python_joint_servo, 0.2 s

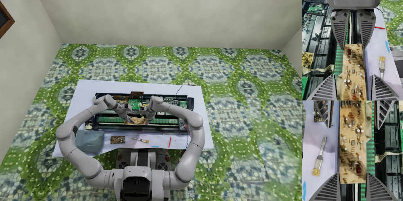R joints 24 -31 -101 -95 40 -57 54, 516 -26 146, 0 20 -98, 100 0 1, 56. L joints -14 59 89 -101 -39 32 -60, 516 84 185, 0 -54 -84, -100 1 -1, 77. Camera -102 -48 1416, 55 -1 -84, 2 -100 2
right.servo_j([0.424, -0.545, -1.755, -1.666, 0.690, -0.991, 0.940])
right.gripper.move(0.056)
left.servo_j([-0.243, 1.031, 1.558, -1.771, -0.675, 0.555, -1.053])
left.gripper.move(0.077)

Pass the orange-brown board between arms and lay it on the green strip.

right.gripper.move(0.050)
left.servo_j([-0.241, 1.030, 1.558, -1.772, -0.680, 0.555, -1.048])
left.gripper.move(0.079)
